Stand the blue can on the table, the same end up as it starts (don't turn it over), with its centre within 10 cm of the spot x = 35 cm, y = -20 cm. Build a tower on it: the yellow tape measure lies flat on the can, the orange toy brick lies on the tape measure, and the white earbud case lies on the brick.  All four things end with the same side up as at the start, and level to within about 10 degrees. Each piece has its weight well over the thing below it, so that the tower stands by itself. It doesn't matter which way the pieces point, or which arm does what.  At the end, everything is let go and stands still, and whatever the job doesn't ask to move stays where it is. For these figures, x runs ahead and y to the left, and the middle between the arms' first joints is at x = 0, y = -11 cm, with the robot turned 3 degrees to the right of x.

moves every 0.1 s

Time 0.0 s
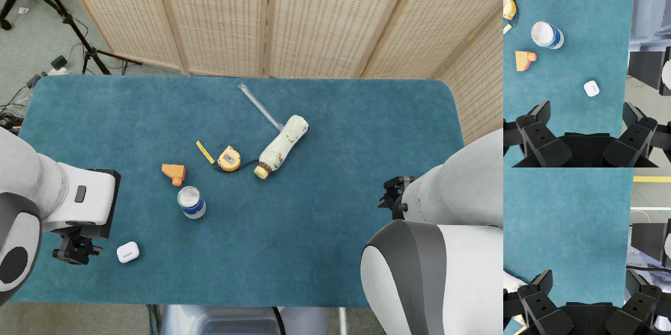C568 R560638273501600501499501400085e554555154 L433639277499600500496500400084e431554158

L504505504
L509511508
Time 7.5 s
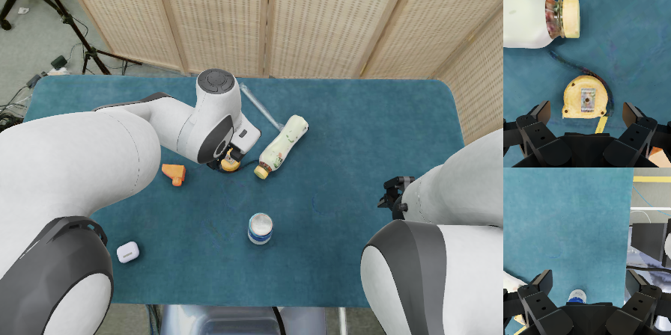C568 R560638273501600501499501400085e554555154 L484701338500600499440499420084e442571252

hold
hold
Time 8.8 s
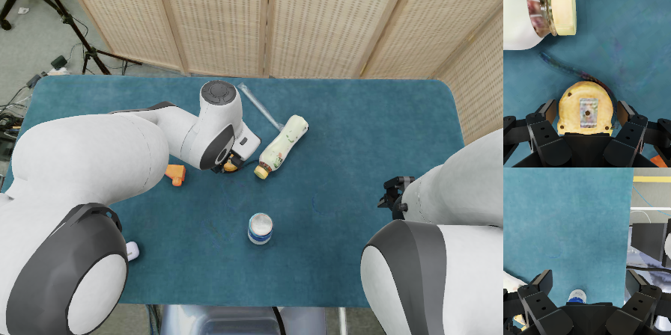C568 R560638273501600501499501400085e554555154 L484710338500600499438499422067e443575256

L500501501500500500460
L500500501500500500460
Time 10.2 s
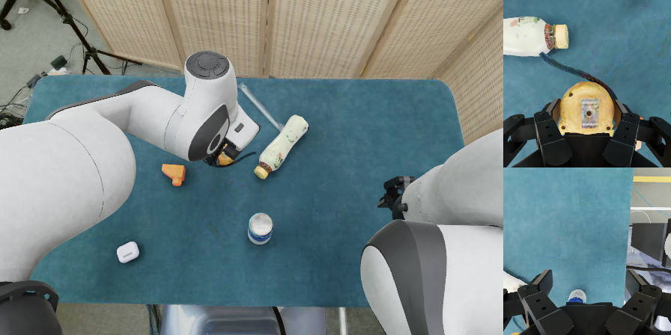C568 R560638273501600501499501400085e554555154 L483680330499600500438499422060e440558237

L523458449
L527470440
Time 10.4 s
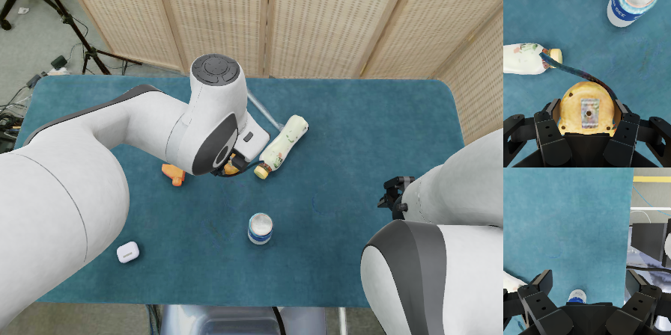C568 R560638273501600501499501400085e554555154 L489672319499600500438499422060e441553226

L529477439
L528487440
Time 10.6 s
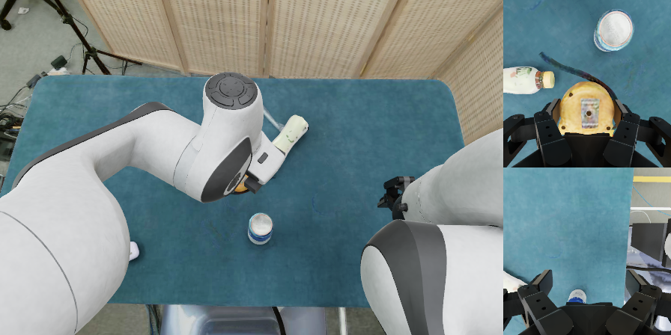C568 R560638273501600501499501400085e554555154 L495668307499600500438499422060e442550216

L527492443
L522501453
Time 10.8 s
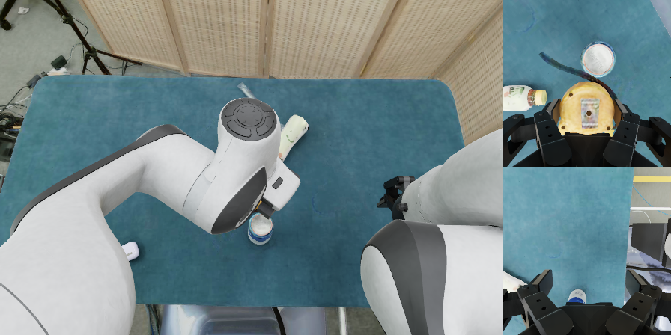C568 R560638273501600501499501400085e554555154 L500667295499600499438499422060e442548209

L518507463
L509511480
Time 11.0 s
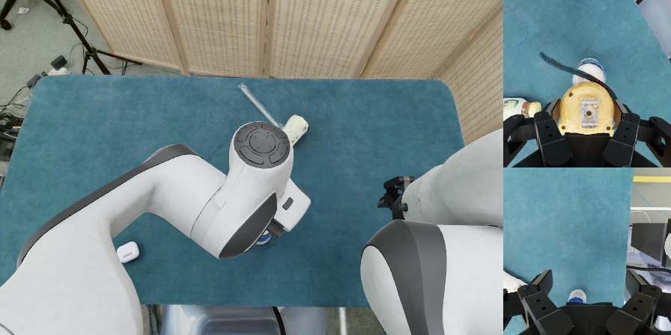C568 R560638273501600501499501400085e554555154 L503669288499600499438499422060e442547206

L505512489
L501506498
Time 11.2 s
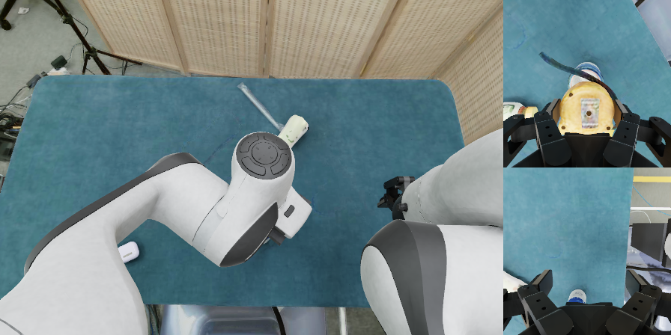C568 R560638273501600501499501400085e554555154 L504671287499600500438499422060e443547206

L501503499
hold
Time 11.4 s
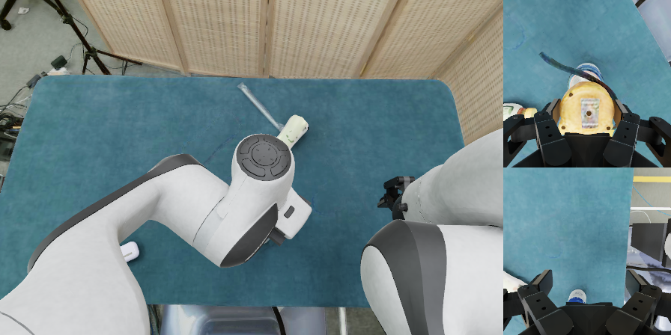C568 R560638273501600501499501400085e554555154 L504671287500600499438499422060e443547206

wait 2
L503504498
L505509497
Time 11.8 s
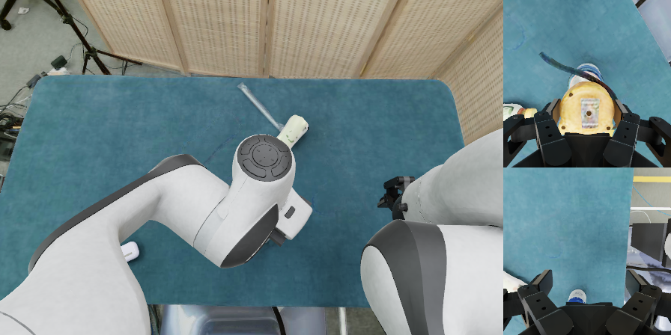C568 R560638273501600501499501400085e554555154 L504672286500600500438499421060e443548207

L507517496
L507521497
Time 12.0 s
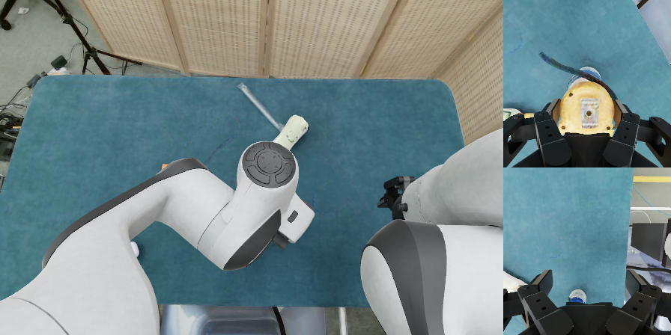C568 R560638273501600501499501400085e554555154 L506675285499600499438499422060e444548209

L504518498
L502514499
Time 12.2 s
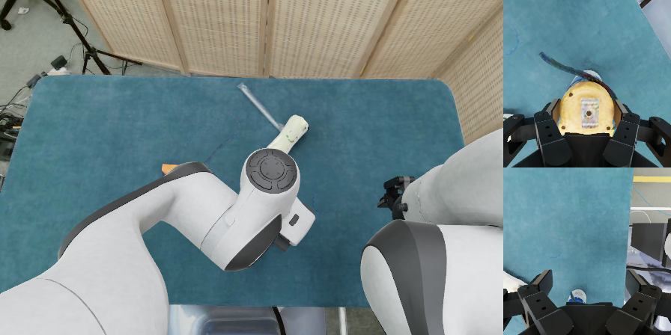C568 R560638273501600501499501400085e554555154 L507679285500600499438499422060e444549212

L500508500
L500507500
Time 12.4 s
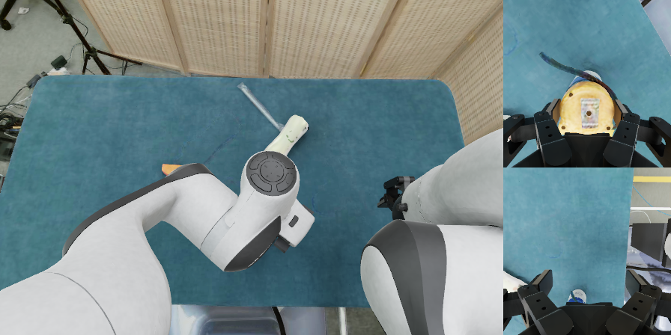C568 R560638273501600501499501400085e554555154 L507680285500600499438499422060e445549213

L500504501
hold
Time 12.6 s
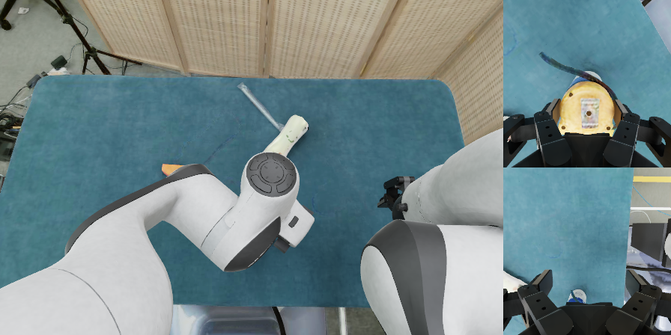C568 R560638273501600501499501400085e554555154 L507681285500600500438499422060e445549213

hold
hold
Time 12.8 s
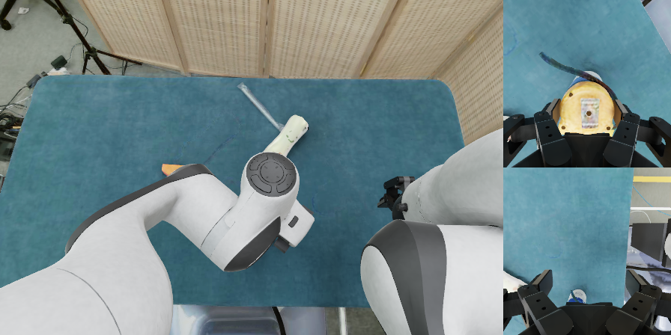C568 R560638273501600501499501400085e554555154 L507681285500600500438499422060e445549213

L500500500500500500525
L500499500500500500525
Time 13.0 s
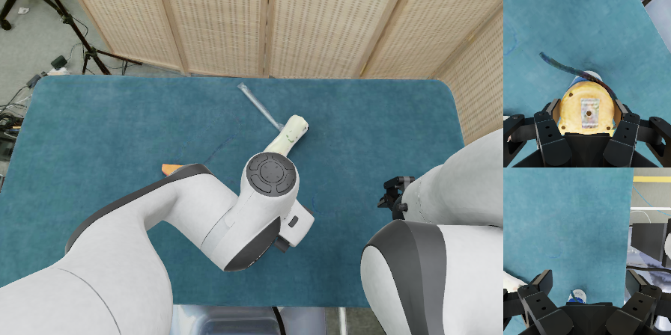C568 R560638273501600501499501400085e554555154 L507681285500600500438499422063e445549213

L500492500500500500525
L499484500500500500518
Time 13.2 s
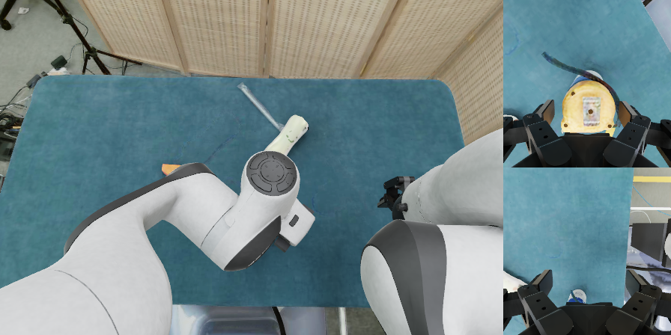C568 R560638273501600501499501400085e554555154 L507679286500600500438500421080e444549212

L495474501500500500509
L492469503
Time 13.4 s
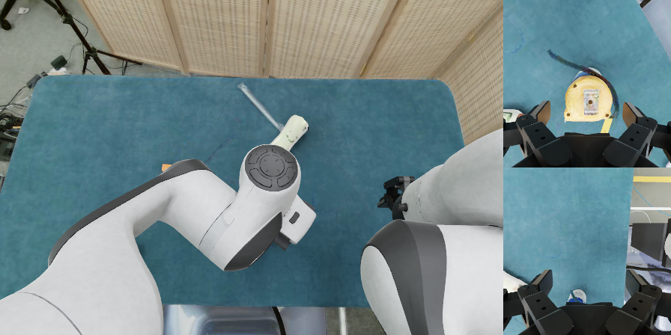C568 R560638273501600501499501400085e554555154 L506674286500600501438500421085e443548208

L476480513499498500500
L464492523499495500500
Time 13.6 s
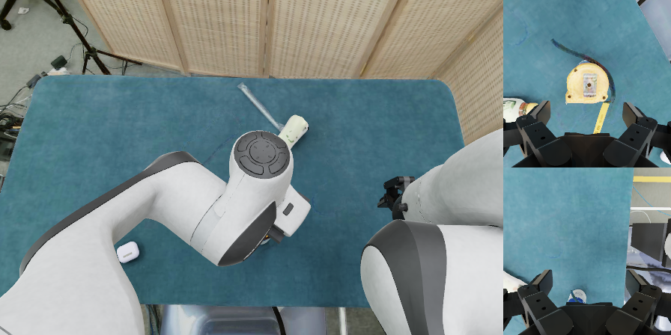C568 R560638273501600501499501400085e554555154 L500669290499600500440500420085e442547205

L450510533499492500500
L447517536499490499500
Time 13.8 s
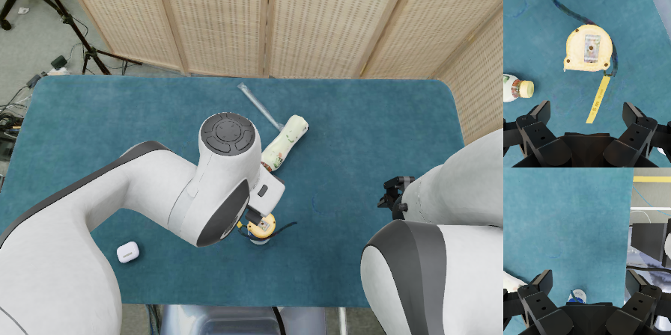C568 R560638273501600501499501400085e554555154 L490671297499600500446499416085e441548208

L446524536500487500500
L447527537500486500500
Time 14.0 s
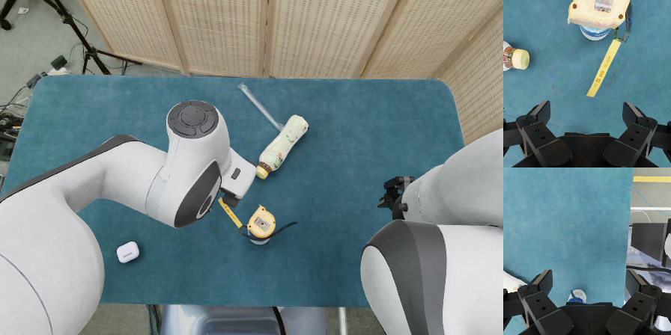C568 R560638273501600501499501400085e554555154 L478677305500600500455499410084e439549215

L450529536500485500500
L451531536500484500500
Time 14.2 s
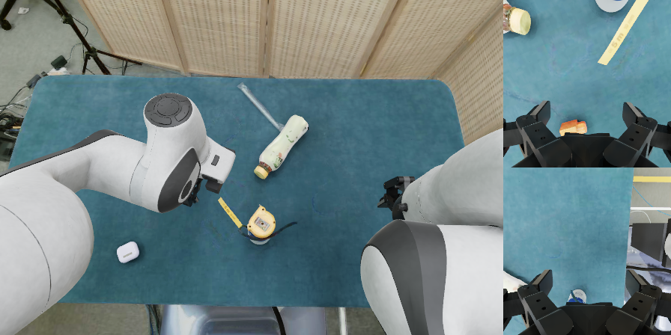C568 R560638273501600501499501400085e554555154 L467683312500600499467499406084e437551222

L452533533500485500500
L457533531500486500500
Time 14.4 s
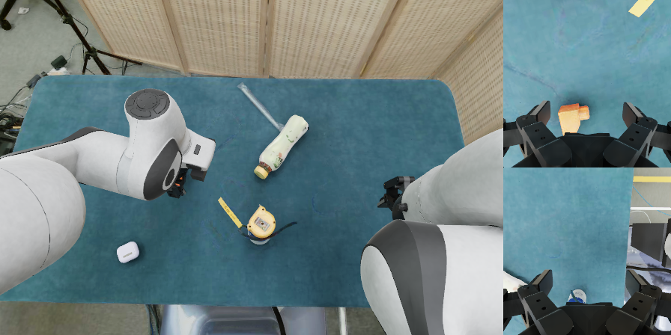C568 R560638273501600501499501400085e554555154 L457690319500600499477499403084e435554230

L467530525500487500500
L474526520500489500500
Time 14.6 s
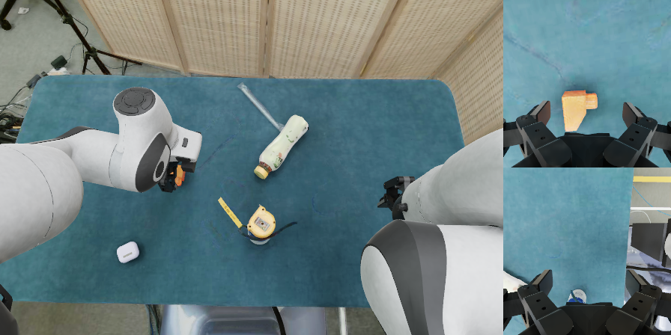C568 R560638273501600501499501400085e554555154 L450696324500600499487499401084e433558237

L487519510500493500500
L493514506500495500500
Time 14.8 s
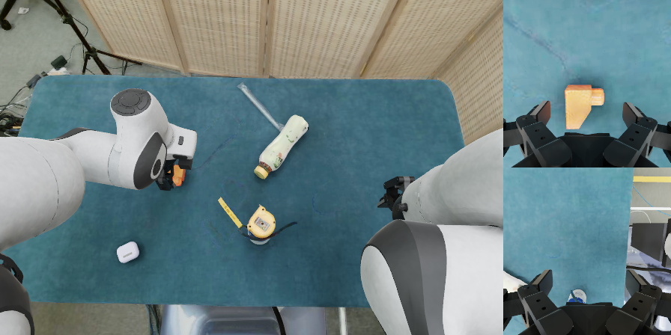C568 R560638273501600501499501400085e554555154 L447700326500600499492499400084e432560240

L499507502
L500502501
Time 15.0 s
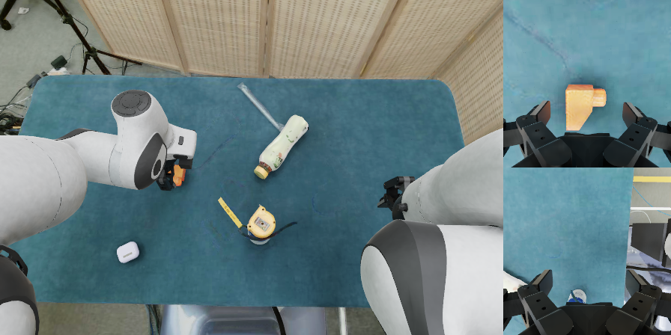C568 R560638273501600501499501400085e554555154 L447701326500600499493499400084e432561241

hold
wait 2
L501505499500500500494
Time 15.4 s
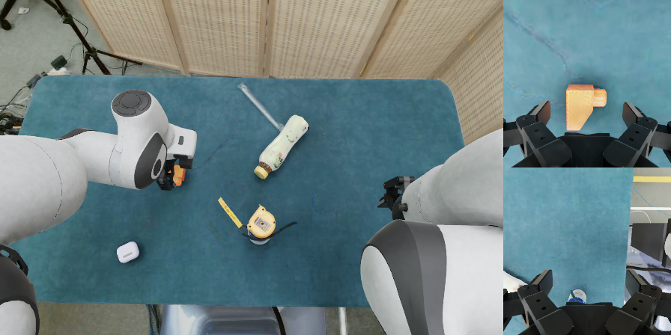C568 R560638273501600501499501400085e554555154 L447701326500600499493499400084e432561242

L501510499500500500494
L501517500
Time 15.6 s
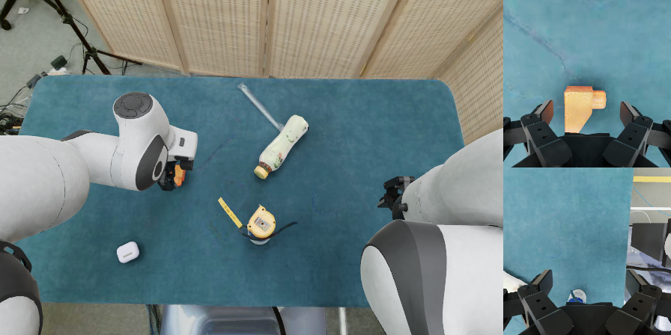C568 R560638273501600501499501400085e554555154 L447703326500600499493499400078e432562243

L501520501
L500516501
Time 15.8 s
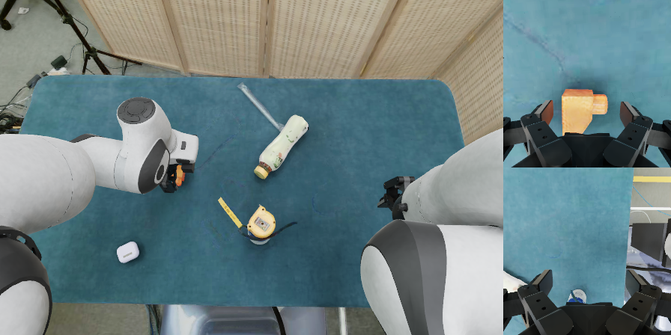C568 R560638273501600501499501400085e554555154 L447707326500600499493499400078e432563245

L500512501
L500507501500500500460
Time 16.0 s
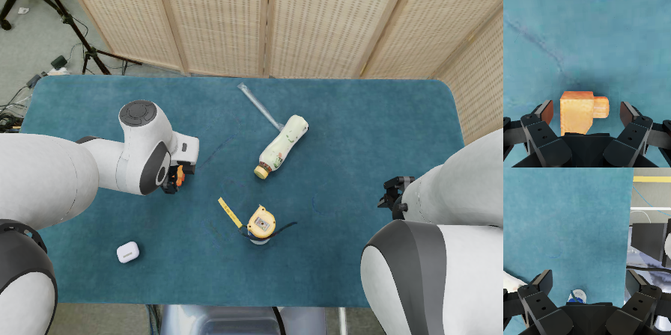C568 R560638273501600501499501400085e554555154 L447709326500600499493499400078e433564246

L500506501500500500460
L501504501500500500460
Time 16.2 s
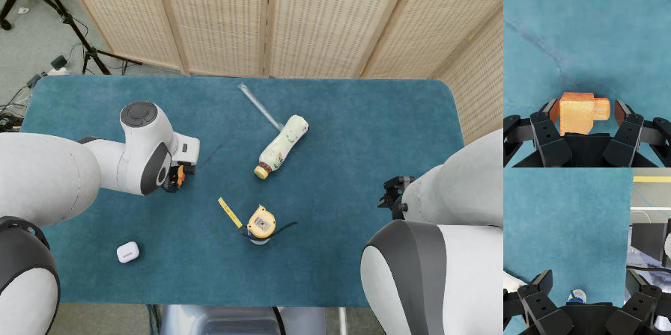C568 R560638273501600501499501400085e554555154 L447710326500600499493499400061e433565247

L500502501501500500460
L500501501501500500460
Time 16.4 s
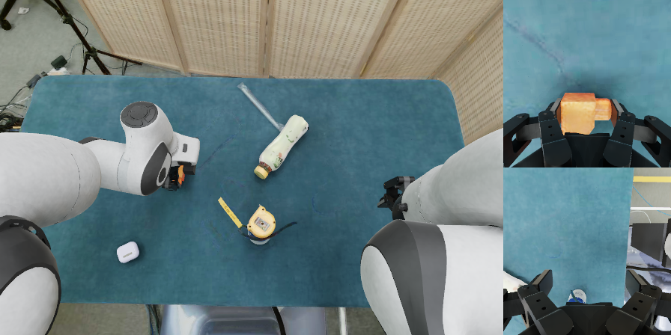C568 R560638273501600501499501400085e554555154 L447710326500600499493499400053e433565247

L500501500500500500460
L500501499500500500460
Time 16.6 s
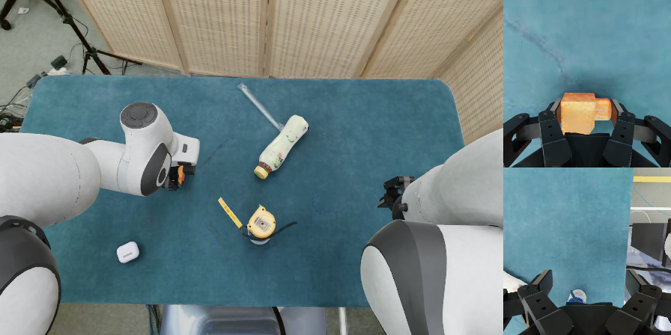C568 R560638273501600501499501400085e554555154 L447710326500600500493500400053e433565247

L500501499500500500460
L500492500
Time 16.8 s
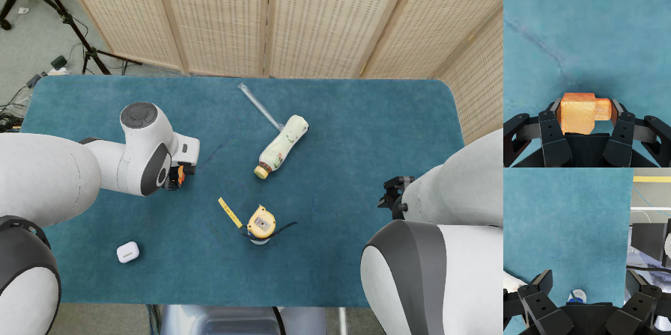C568 R560638273501600501499501400085e554555154 L447710326500600500493500400053e433565247

L500484500
L502464498
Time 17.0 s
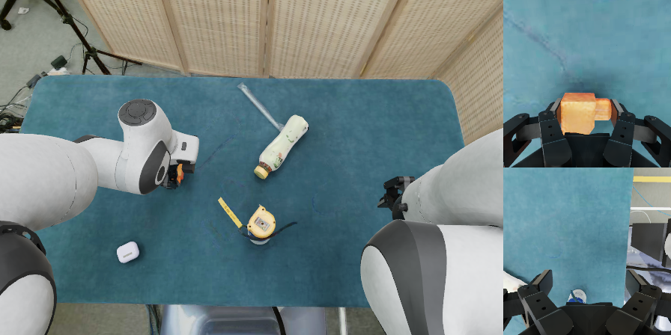C568 R560638273501600501499501400085e554555154 L447708327500600500493500400053e433564246

L504451496
L517443487
